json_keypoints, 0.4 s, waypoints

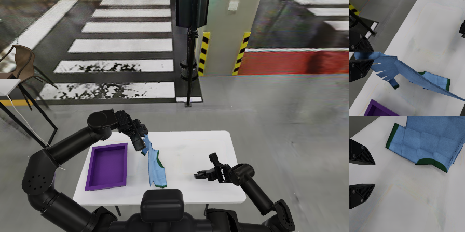R 379 -216 143, 29 62 -73, 56 -73 -40, 34. L 472 101 497, 38 -23 -90, -36 85 -37, 12. Camera -105 -48 1313, 65 -2 -76, -2 -100 0
{"right": {"points": [344.3, -290.2, 230.9, 363.6, -196.4, 153.8, 393.9, -235.6, 132.5]}, "left": {"points": [426.6, 128.6, 604.4, 466.7, 114.8, 491.1, 478.2, 87.8, 502.8]}}

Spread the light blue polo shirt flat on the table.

{"right": {"points": [394.3, -184.5, 236.0, 398.4, -100.2, 146.6, 416.2, -144.7, 121.7]}, "left": {"points": [427.5, 205.8, 540.8, 473.7, 179.1, 432.9, 480.6, 162.5, 441.8]}}
